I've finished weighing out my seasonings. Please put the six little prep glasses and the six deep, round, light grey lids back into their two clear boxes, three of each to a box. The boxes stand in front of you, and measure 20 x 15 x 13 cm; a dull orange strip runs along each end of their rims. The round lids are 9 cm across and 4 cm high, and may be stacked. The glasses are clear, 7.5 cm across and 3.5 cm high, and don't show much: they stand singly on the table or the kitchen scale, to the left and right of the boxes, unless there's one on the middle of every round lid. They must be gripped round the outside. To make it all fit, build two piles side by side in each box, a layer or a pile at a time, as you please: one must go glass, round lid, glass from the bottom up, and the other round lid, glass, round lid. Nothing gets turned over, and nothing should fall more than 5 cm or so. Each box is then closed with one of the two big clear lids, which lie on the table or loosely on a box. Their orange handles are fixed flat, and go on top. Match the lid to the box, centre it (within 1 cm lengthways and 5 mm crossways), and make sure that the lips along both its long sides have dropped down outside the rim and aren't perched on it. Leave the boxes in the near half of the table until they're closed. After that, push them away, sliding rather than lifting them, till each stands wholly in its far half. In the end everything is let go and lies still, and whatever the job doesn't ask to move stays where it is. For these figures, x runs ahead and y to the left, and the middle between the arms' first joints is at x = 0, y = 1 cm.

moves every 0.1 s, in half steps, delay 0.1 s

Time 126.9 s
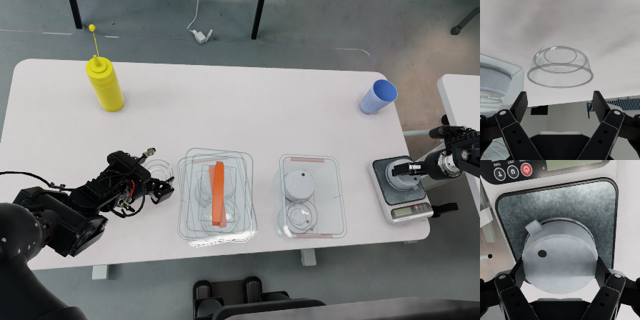C567 R657700326499599516400500493080e646585281 L483701320544570556580498440087e446599258

R484426497502498498500
R469408488
R437410481502496502500
R420422474
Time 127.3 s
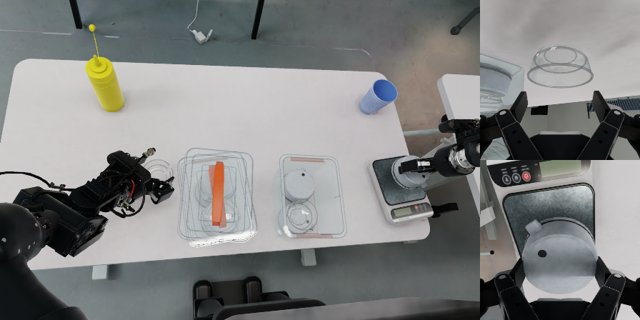C567 R652686323500599516400501492080e647572278 L483701320544570556580498440087e446599258

R418446470500496502500
R428464475e497460482
R434474475500496500500e497472486
R453482484
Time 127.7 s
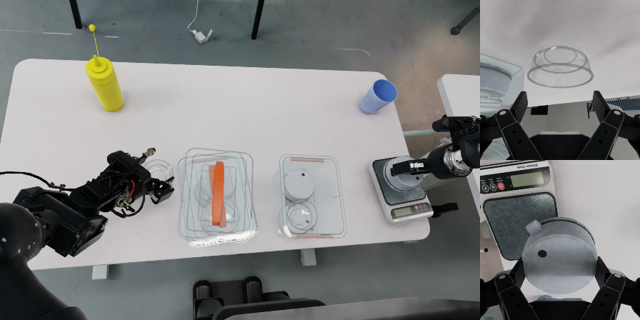C567 R638676318499599516401501490080e645560274 L483701320544570556580498440087e446599258

R455486485
R443488478502496500500
R428486473500494500500
R453490483
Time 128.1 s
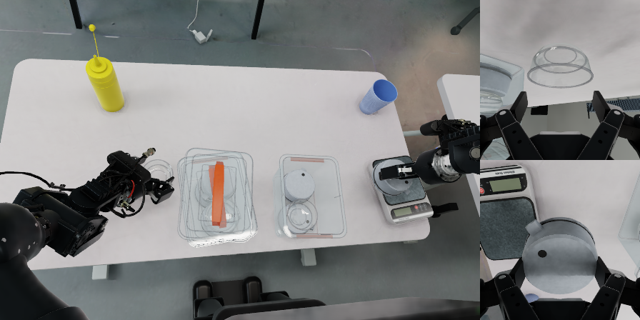C567 R627673313499599517401501488080e643557274 L483701320544570556580498440087e446599258

R453492484
R443494478502498500500
R428494471
R453496479
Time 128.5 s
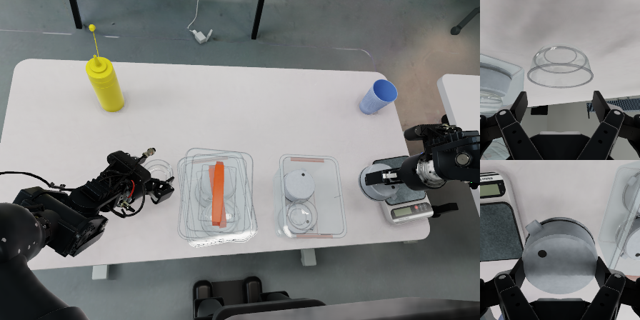C567 R616672309499599517401501487080e638554275 L483701320544570556580498440087e446599258

R453496481500494500500
R443498478
R430498471
R453498481
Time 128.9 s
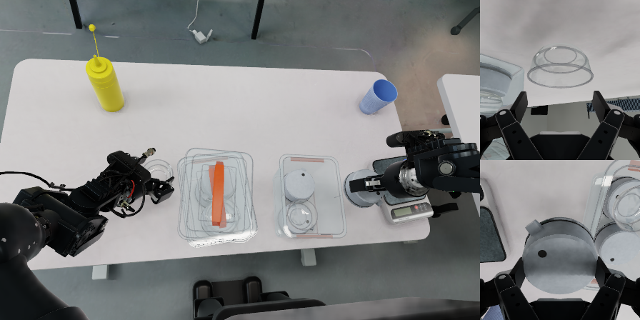C567 R605672305498599517401500486080e633554277 L483701320544570556580498440087e446599258

R453498481500496500500
R443500478500496500500
R430500471498494500500
R455500481
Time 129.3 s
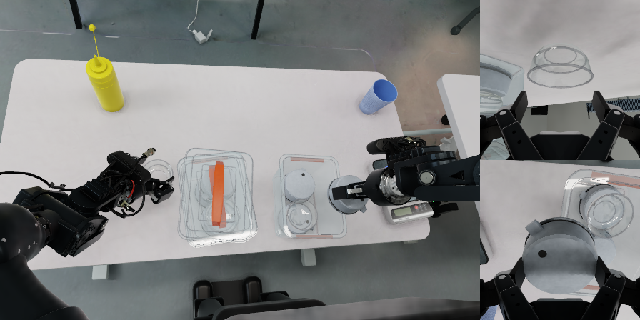C567 R594671300497599517401500484080e625553278 L483701320544570556580498440087e446599258

R457500481e446490500
R453500481502498498500e438488497
R453498481502494498500
R463498483
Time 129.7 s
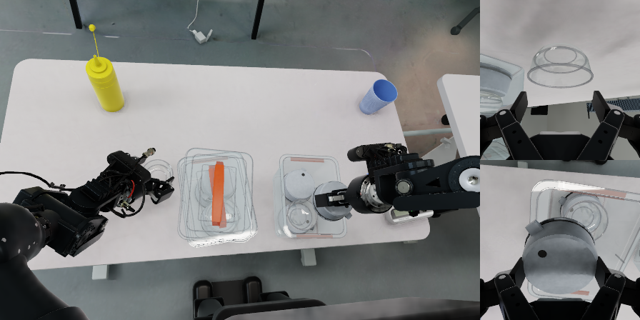C567 R584672296498599517401500483080e616553279 L483701320544570556580498440087e446599258

R471500488
R477502492
R480502497e472498496
R484502495e474498496
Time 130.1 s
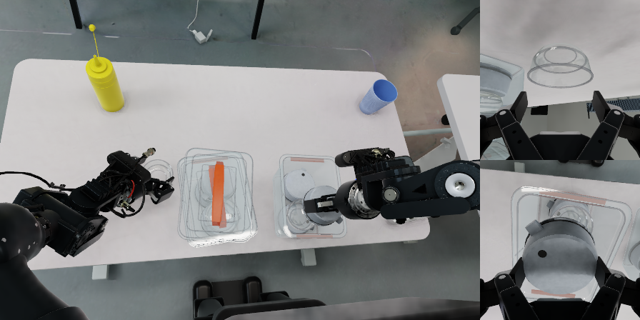C567 R579672293498599516402501482080e611553279 L483701320544570556580498440087e446599258

R486500499
R484502497
R484502497
R486502495500498500500
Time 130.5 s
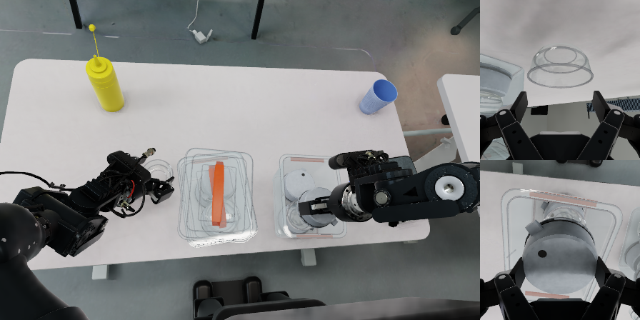C567 R576672292498599517402501482080e607553279 L483701320544570556580498440087e446599258

R492502499
hold
hold
hold
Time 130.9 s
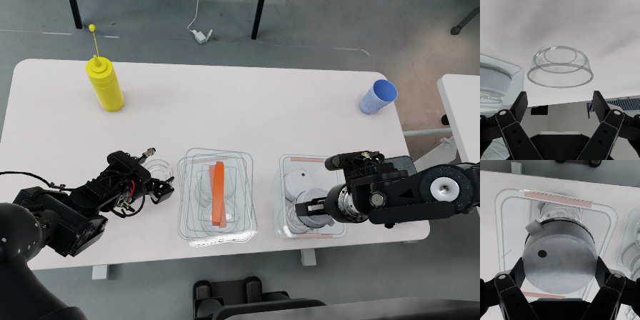C567 R574672292497599517402501481080e606554279 L483701320544570556580498440087e446600258

hold
R502514496 L500508500
R504530494 L498516498
R504552494 L500524496
R502564498 L502528496
R502558496 L504524498
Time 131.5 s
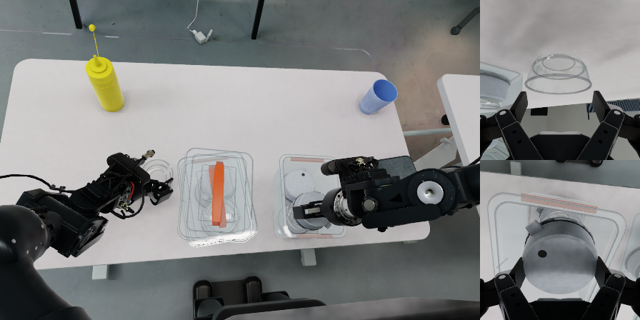C567 R575680292497599517402501481080e604559281 L482704320543570557580499440087e447602258

R500546496e507550521 L504518498
R500530498e515538517 L502512500
R500518498 L502510498
R500508502500500500514 L502504498502500500485
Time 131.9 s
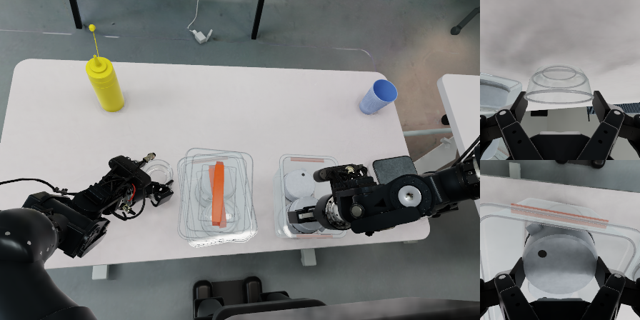C567 R575688291498599516402501481080e604567285 L482707319543570556580499440087e449605258

R500502502500500500508 L502502500502500500485
R500500502500500500506 L502502498500500500490
L502502498498500500492
L502502498498500500492
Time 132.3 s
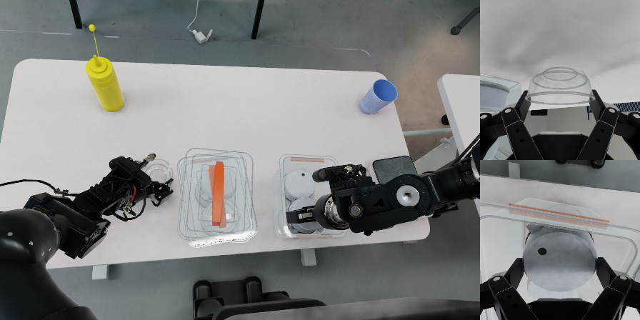C567 R575688291497599516402501481087e604568285 L482707320543570557580499440080e449606258

L502502498500500500493
hold
R502494500 L500480496
R502486500 L500458496498502500490
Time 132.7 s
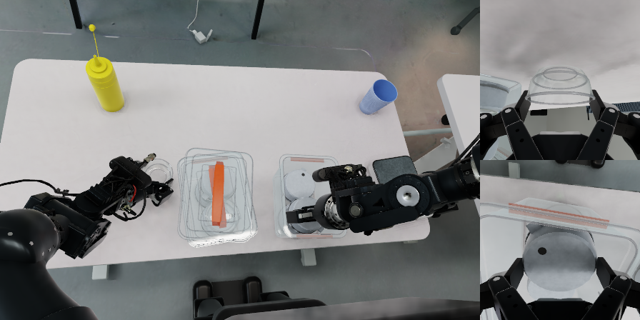C567 R575688291497599516402501481087e604568285 L483707319543570557580499440080e449605258

R500480500502500502500 L493432508502504500490
R498478500502500504500 L489422511
R498480500502500506500 L489424509502502502490
R498478500501500508500 L491422507502504502490
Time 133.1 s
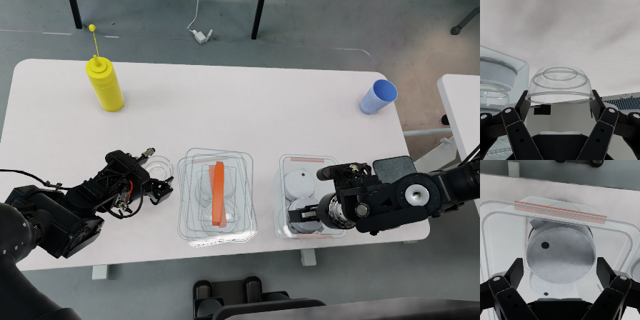C567 R575685291496598517402499481087e606565284 L483696318545571555578498438080e444595257

R498474500503500508500 L493418510504504500490e472440476
R498472502503500508500 L491418509504504500490e472444472
R498482500502500506500 L493442510
R504480502502500506500 L503442510502502500490
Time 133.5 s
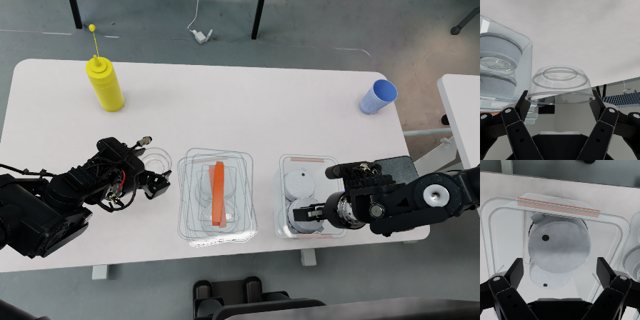C567 R575680291491598518402495481087e610561283 L482682318546571553576499435080e439583254

R508474503503500510500 L514434503502504500490
R510468505505502512500 L518418507504504498490
R508480501502502506500 L508448507
R512484503502500506460 L527462508502502500490
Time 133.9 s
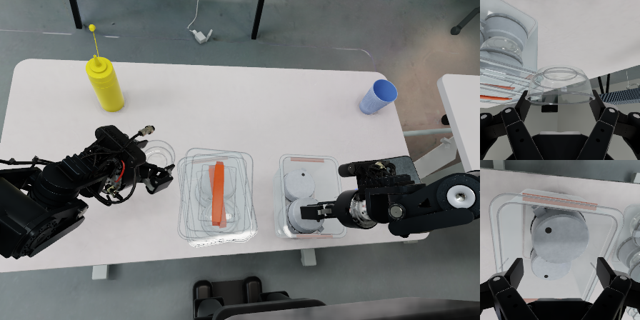C567 R576676292485597520402489481087e616558282 L485671318548571552574499433080e437576251

R518480505503500510460 L550466502502504500490
R523478508503502512465 L568456503504506498490
R516484505504502506485 L544470501
R518488505504502506495 L550480502502504498490
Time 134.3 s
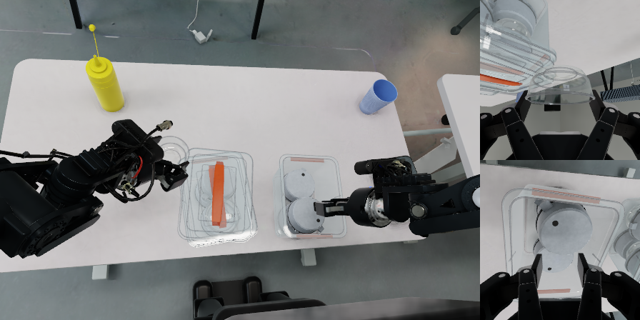C567 R580672293479595522403483481044e623555280 L494665318549571551573499432080e438573251

R522488506503500510500 L562488501500504500490
R529486508503502510500 L580486498500506498490
R520490505502502506500 L554490500
R518492505501502508500e539500489 L552494498502506500490
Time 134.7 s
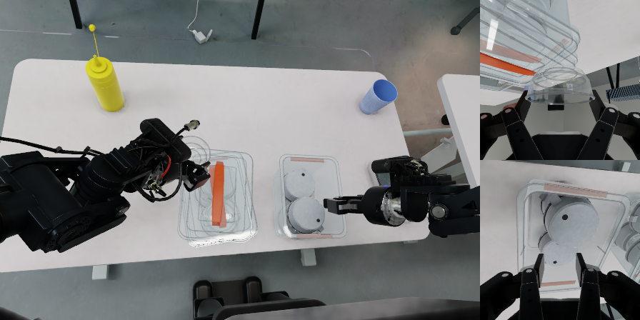C567 R584670294474593525404478481042e630554278 L505663317550570550571499430080e441573255

R522492506503500510500e549502484 L562496501
R532492506501502512500 L580494498502506498490
R520494501499502508500 L556496496500506498490e516514521
R522496506502502506500 L554498496
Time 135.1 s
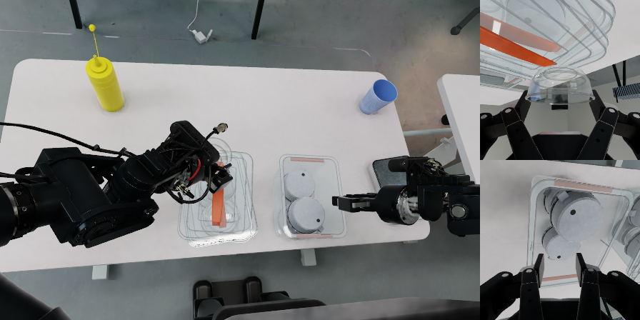C567 R589669296468591526406472481042e638554275 L517662317552570549569499428080e446574261

R523494508503500510500 L562500499500504500490
R531494510503502510500 L581498494500508498490
R521496510504502506500 L552498498
R520496507503502508500 L552496498502504500490
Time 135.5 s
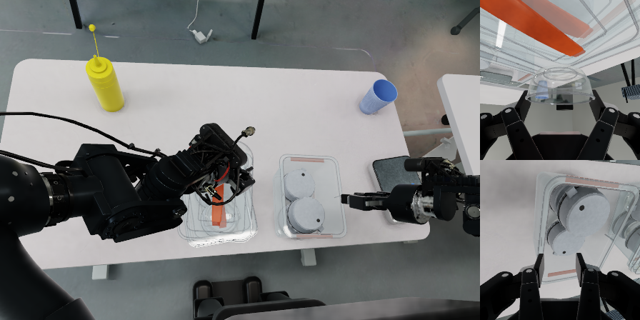C567 R594668297463589528407467481042e645554271 L529662316553570547567499426080e451577266

R523496510503502510500 L562498501
R533498510503504510500 L580496498500506498490
R521498508501502508500 L554496498
R521498508501502508500 L552496500502504500490
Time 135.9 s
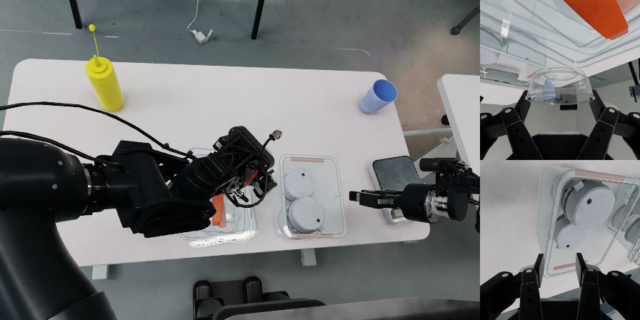C567 R598667299458585530410462481042e651555268 L541662315554570546565498424080e459579271

R523498510503500510500 L562496501502504500490
R531500510503502510500 L580494498502506498490
R522500506502502506500 L552496500
R520500505502502506500 L554496498500504500490
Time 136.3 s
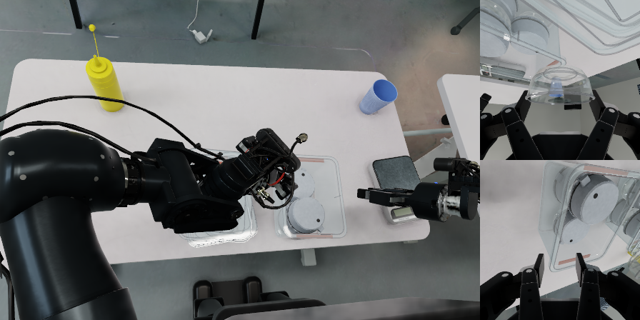C567 R603667300452582532412457480042e656557265 L552662315556570545563499423080e467582275

R522498506503500508500 L562498501500504500490
R527500508503502508500 L580494498502506498490
R518500505502502506500 L552498498
R516502505502502504500 L548504498502504500490
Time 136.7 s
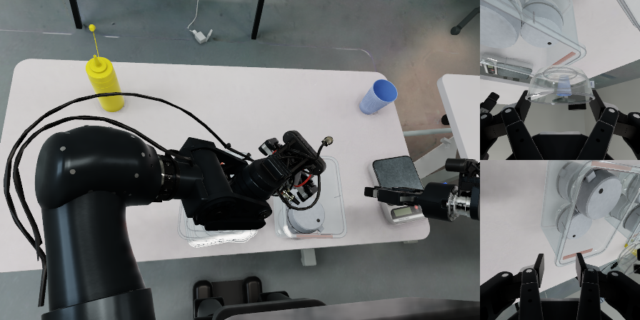C567 R607666302448579533414453479042e659559262 L564662314557570543561499421080e476584278

R514502505502500504500 L548512502
R514502505502502504500 L550514498500504498490
R512500503500502504500 L540512497
R508500501 L528508500
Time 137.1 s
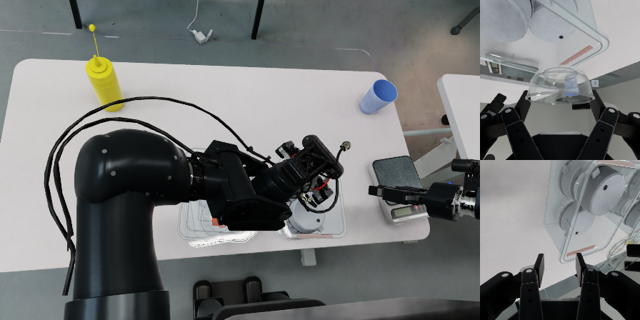C567 R610667302446577534416450480042e660560261 L573665314558570542559499419080e483587279

R508502503502500502500 L516512499
R506502502 L506516502500502500490
R506502502 L502516504e498524496
R504500500500500502500 L502514504e496526496
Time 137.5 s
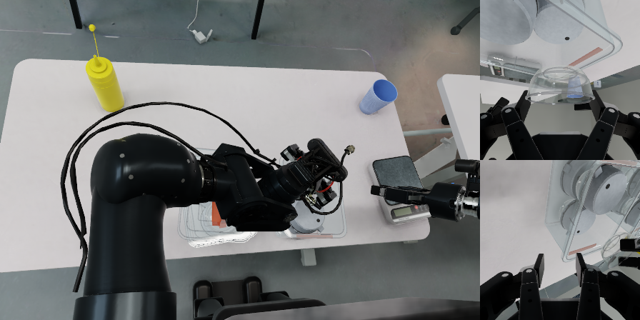C567 R611667303446576535416450480042e661561261 L576668313558570541558499418080e486589279

R504502500 L502514502
R504502500 L502514502
R502502502 L502512502
Re508508495 L502508502
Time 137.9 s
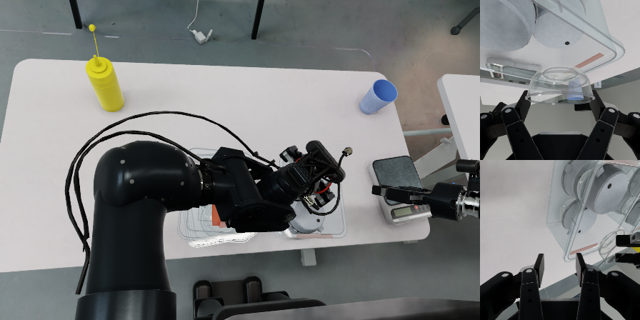C567 R612667303445576535416449480042e662561261 L576671313558571541558499419080e486593278

Re509506493
L500498504
L500498504
L500498504
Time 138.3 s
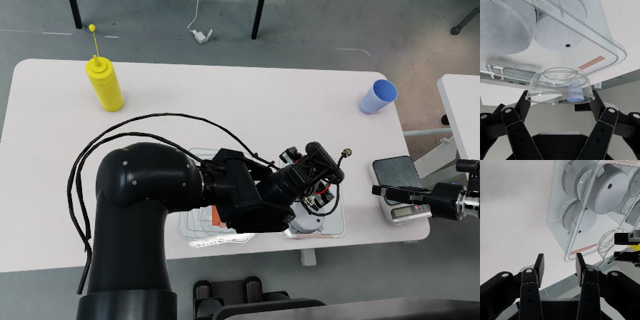C567 R612668303445576535416449480042e662562260 L576672313558571540558499419080e487594278

hold
hold
hold
hold
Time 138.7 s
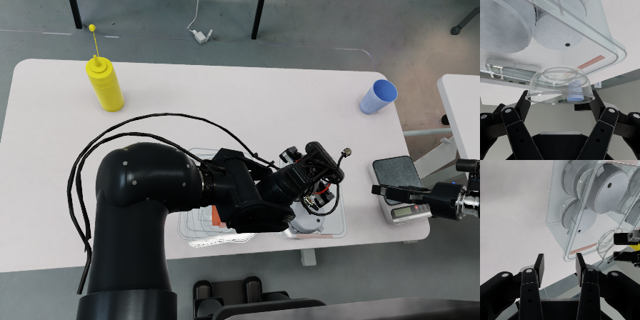C567 R612667303445576535417449480042e662562260 L576671313558570541558499419080e487594278

hold
L500520502
L502540504
L502558498
L504564494
L503550492
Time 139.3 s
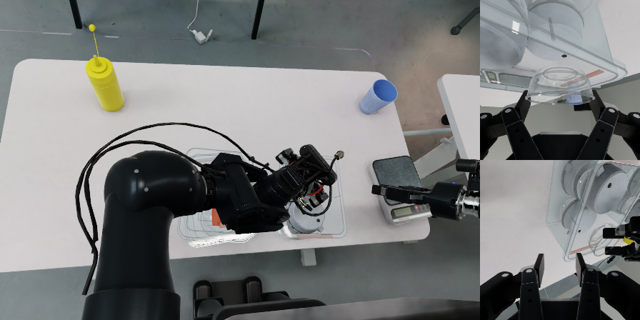C567 R612667303445576535417449480042e663562260 L576679315558570541558500419080e488598277

L505530492e499536488
L504510496500502500514e495524492
L500508496498500500508
L500502500500500500506
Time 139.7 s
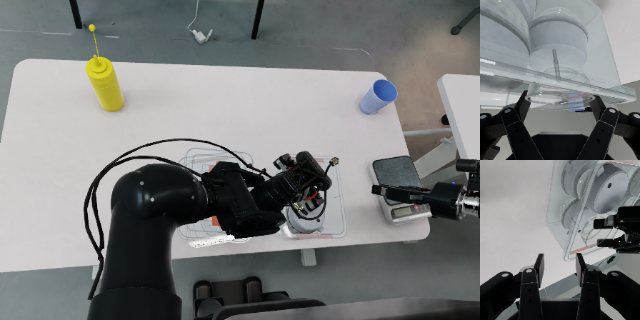C567 R612667303445576535417449480041e663562260 L576685314559570541558500418083e489604275

hold
hold
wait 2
R488490499 L500478498496498498500
R474482498 L500458498494496498500
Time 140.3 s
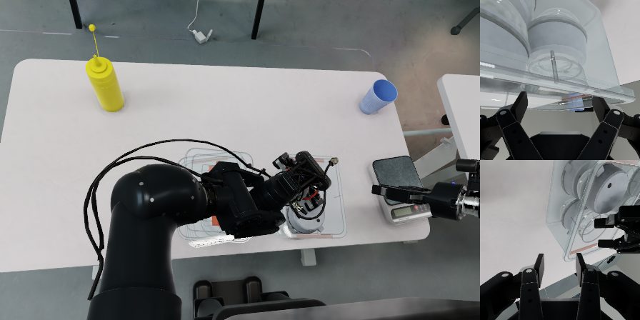C567 R612667303445576535416449480041e662562260 L577684314559570541558499419086e488604275

R452482496 L484440501492492497500
R438488495 L468436498490488495500
R438494493 L464442499490488495500
R438498491e484508523 L450458498490490495460
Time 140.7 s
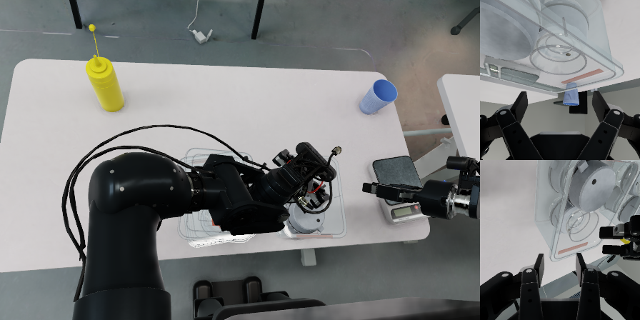C567 R603665303445576535416449480041e660560262 L573673313558571539563491423086e482598277

R434500491e482510529 L436466493488488493460e429486487
R430498491 L426472493488486493465e423486482
R455500491 L450484496492490497484
R455502491 L448490496492490497494
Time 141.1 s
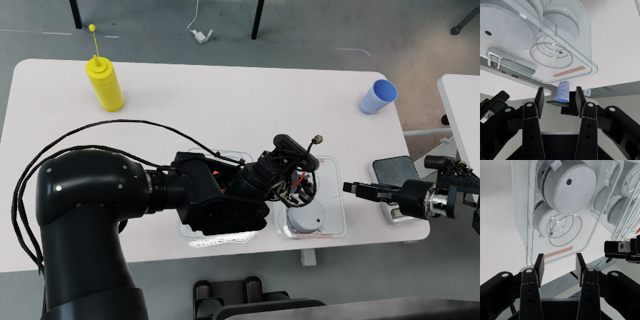C567 R591664303445576535416449480041e656562267 L563667311559572538568482429044e469595274

R444502492 L439490489488490495500
R431500487 L423492490486486493500
R455500491 L448494496492490495500
R455502491 L446498496492490497500
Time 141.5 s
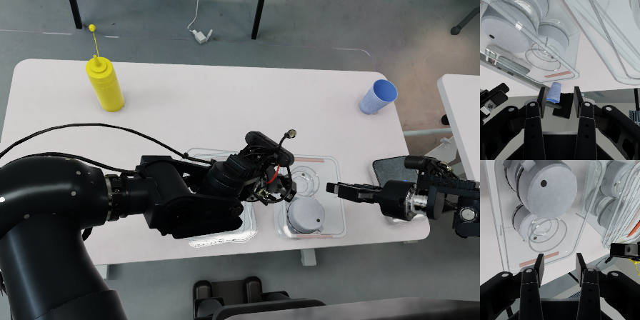C567 R581664302445576535416449480041e650563273 L551665309558572537572475435040e459592270

R444502494 L439496489488490495500
R431500489 L423498490486486493500
R455500491 L446500494492490495500
R457502491 L444502492492490497500
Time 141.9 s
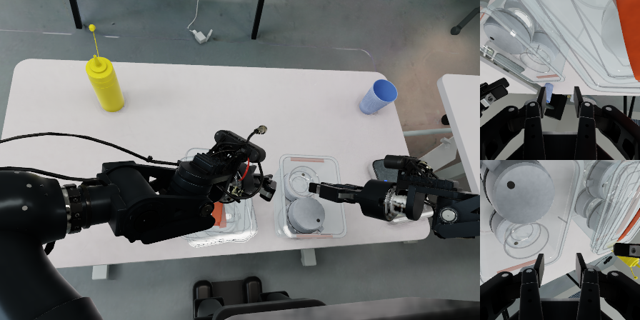C567 R571664301445576535416449480041e643565278 L540664307559573536575467442040e450589264

R446502494 L437500487488488495500
R432500491 L421504488486486495500
R456500493e477518514 L446504492492492497500
R456500495e477520514 L445504490490490497500
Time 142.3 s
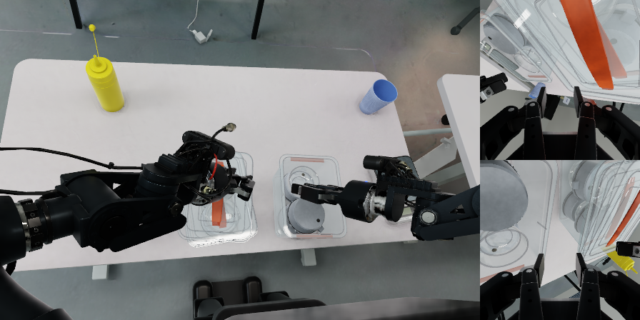C567 R561664300445576535416449480041e635567282 L528664305559573535577461450040e442587257

R446502496 L437502485488488495500
R430500493 L421504488486486495500
R456500493 L447502490490492497500
R460500495 L446502494492490499500
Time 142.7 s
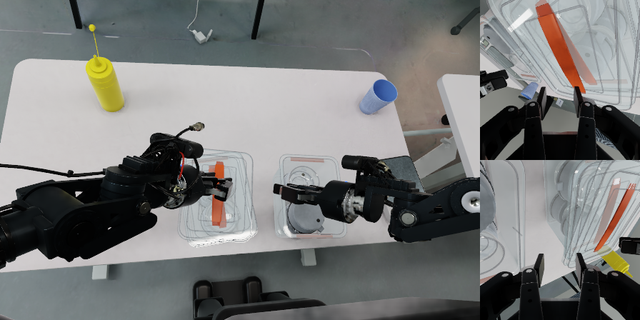C567 R550664300445576535417449480041e628570285 L517664302560573533579454459040e436584250

R460502497 L449502490490490497500
R454500495 L445504490490490497500
R464502495 L454504493492492497500
R474500496e488516505 L462504495494494498500
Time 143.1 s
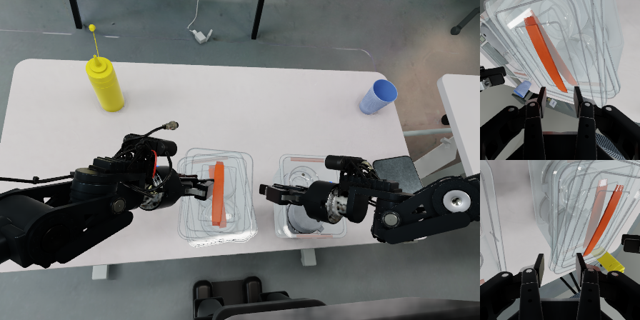C567 R543664299445576535417449480041e622572287 L508664301560574532580450466040e433581244

R480502497e494516504 L470504496496494498500
R482504497 L474506496496496500500
R484504497 L478506494496496500500
R486504497 L482504497
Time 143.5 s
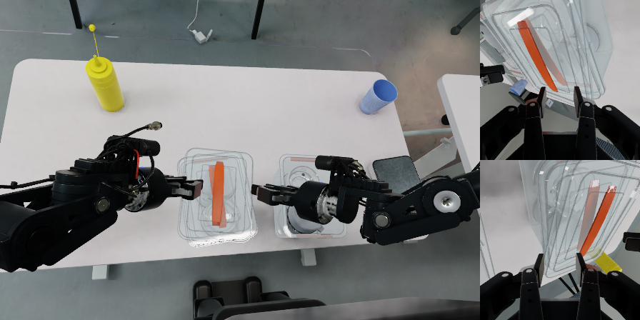C567 R539665299445576535417449480041e620574287 L503665300560573532580448470040e432580241

R488504497 L482504495498496500500
R488504497 L482504497496498500500
R488502499 L482504497
R492502499e502512502 L488504499
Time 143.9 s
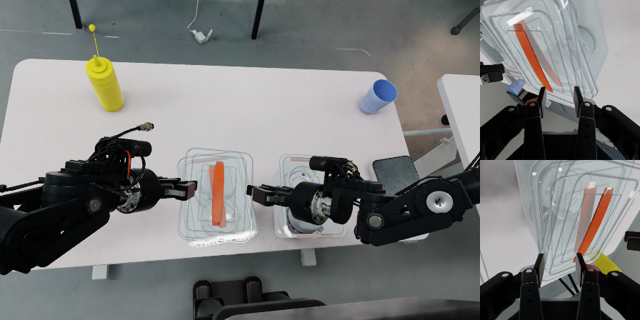C567 R536665299445576535417449480041e618575288 L500665299560574531580447472040e431580240

Re506512502 L494502500
hold
hold
hold
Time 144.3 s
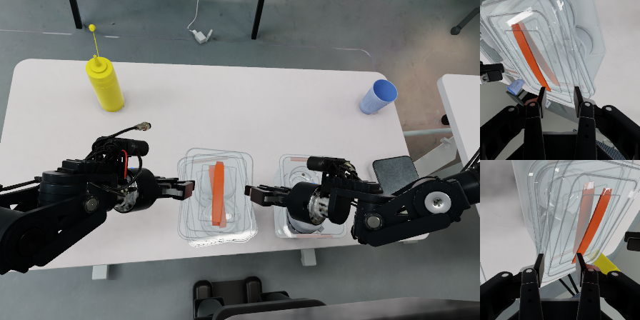C567 R536666298445576535417449480041e618577288 L499666299560574531580447472040e431580240

hold
R500514498 L500514496
R498526498 L502528496
R498534496 L504534494
R498534496e502538504 L506534496
R494522498e504532502 L510520499
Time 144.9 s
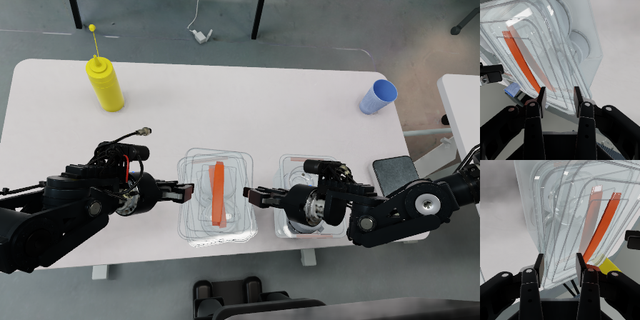C567 R536670299445576535417449479041e617580288 L499670299559574532580447473040e432582241

R488508497 L516508497
R482498497 L518500499
R484498497 L520496497
R486494497 L520494497
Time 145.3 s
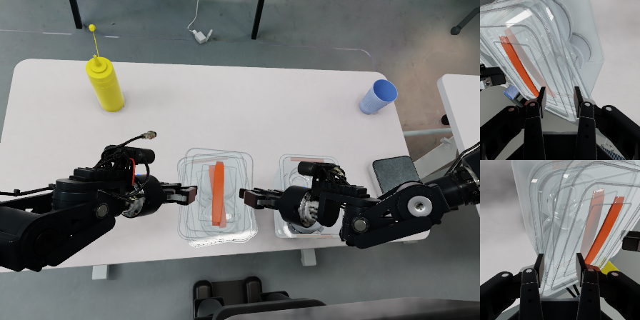C567 R534672298445576535416449480041e616584289 L501672299559574531581447473040e433583242

R484492497 L522494496
R486478497 L522478496
R488462497502496504500e510484499 L520462495500500496500
R516454499502496506500e538474497 L546456499
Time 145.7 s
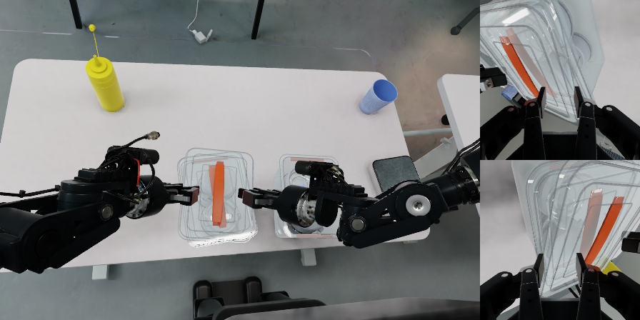C567 R533671298447577535415450481042e616583289 L502671298557575532582449474041e433583243

R542458501502496506500 L570458499
R538470503 L566468499500504494500
R542482503 L570480499500504494500
R552486500502496504500 L580488500
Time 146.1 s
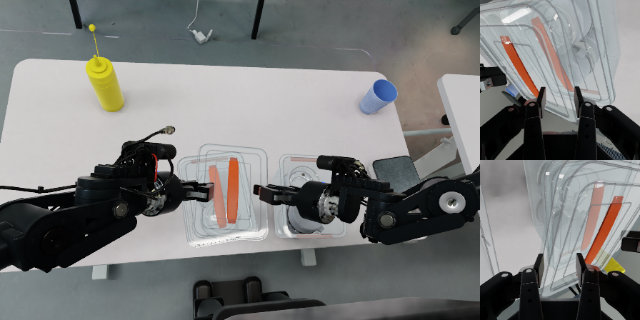C567 R542665299446576535416449480042e626578287 L510666299557575533582448476041e434582245

R554492500 L583486496
R554492502 L581488496502502496500
R560492502502496502500 L587490496
R554494502 L581490494500504496500
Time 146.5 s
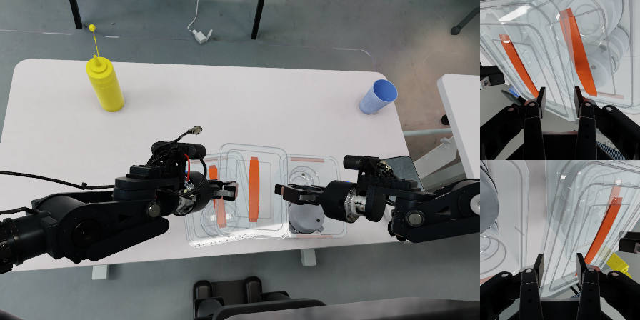C567 R554665300445576534417449479042e637575284 L523665300556575534583449477041e439586252

R554494502 L583490496500504494500
R560494500500496504500 L586490498
R554494500 L580490498
R554494502 L580490498500502496500
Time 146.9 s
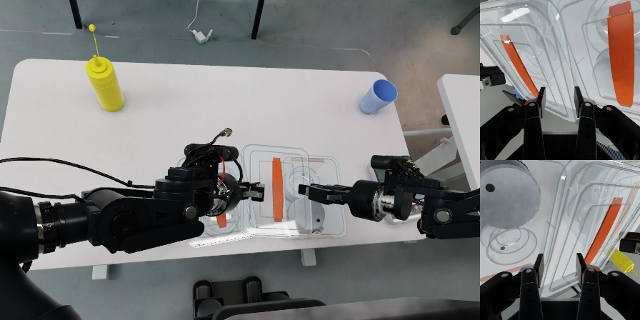C567 R569665301445576534417449478042e649571277 L537665300557575534582448477041e447591262

R558492500502496502500 L584492500
R554494500 L580490498
R546498501 L572494497e559496540
R540502501 L566496497e559488538
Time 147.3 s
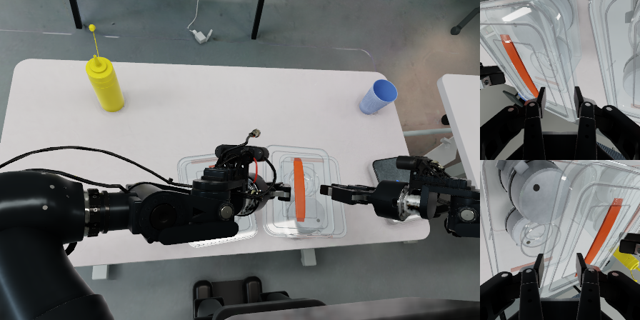C567 R580665301445576533417450477042e657570270 L548666301556575534583448478041e456594268

R534502503e530504470 L562496499502502496500
R526500500500496504500e524506476 L554496498
R514498499 L540496495
R506502496 L533498494e533482516
